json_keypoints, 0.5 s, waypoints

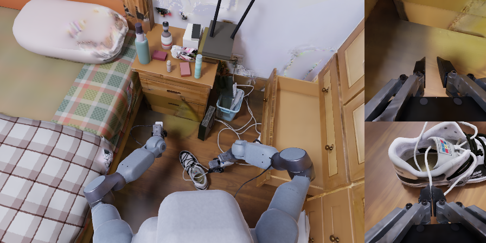R 385 -149 88, -16 50 -85, 95 31 0, 3. L 659 133 150, 67 -3 -74, -4 -100 0, 20. Camera 27 38 1448, 47 -3 -88, -5 -100 1
{"right": {"points": [404.9, -209.3, 189.4, 374.5, -152.4, 87.6, 396.2, -145.4, 87.6]}, "left": {"points": [578.7, 135.7, 239.2, 658.7, 112.7, 150.5, 660.2, 152.3, 150.4]}}

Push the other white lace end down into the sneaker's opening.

{"right": {"points": [378.7, -159.3, 220.2, 363.8, -135.9, 103.1, 383.7, -133.9, 102.6]}, "left": {"points": [578.9, 135.8, 239.5, 658.9, 112.7, 150.8, 660.4, 152.5, 150.7]}}
